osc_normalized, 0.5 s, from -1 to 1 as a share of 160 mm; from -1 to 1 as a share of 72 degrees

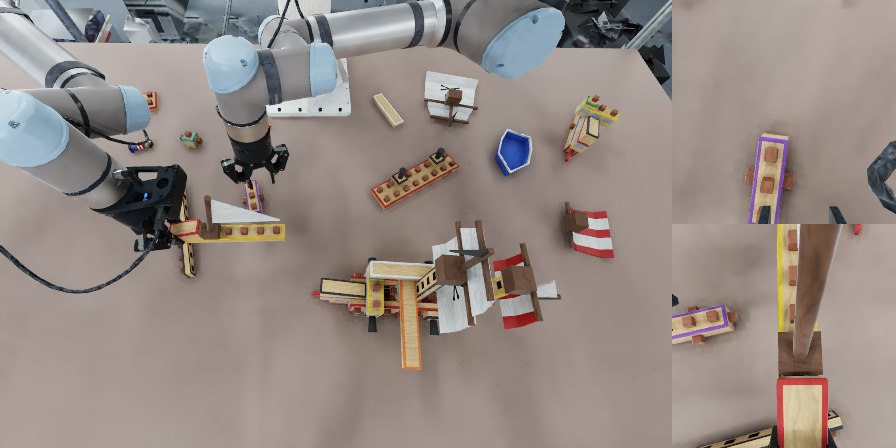R 548 -266 128, 1 17 -98, 100 -1 0, 32. L 407 -116 93, 1 -4 -100, -33 94 -4, 48. Camera 803 7 704, -42 7 -91, 6 100 5

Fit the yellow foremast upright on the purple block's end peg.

[0.000, 0.003, 0.000, 0.000, 0.000, 0.000, 1.00, -0.004, -0.012, -0.004, 0.002, -0.002, -0.003, -0.08]
